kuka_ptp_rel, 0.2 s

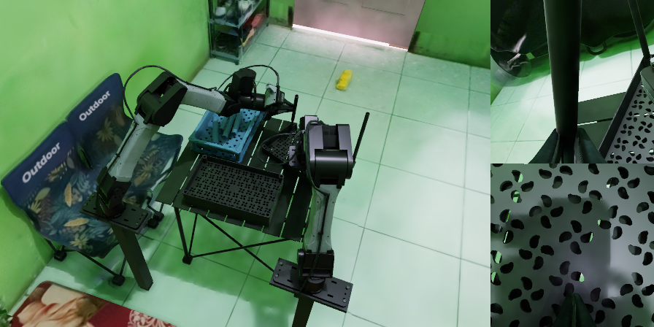R joints 20 109 59 -10 0 0, 405 -162 23, 47 18 -87, 34 -94 0, 0. L joints -29 133 94 25 39 38, 499 -83 163, 36 -91 -20, -85 -24 -47, 11. Camera -497 -318 1034, 61 25 -75, 37 -93 0

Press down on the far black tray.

R: PTP_REL {A1 0.05, A2 0.00, A3 0.00, A4 0.00, A5 0.12, A6 0.19}
L: PTP_REL {A1 0.19, A2 0.13, A3 0.18, A4 -0.08, A5 0.19, A6 0.03}
L: GRIP(0.0)
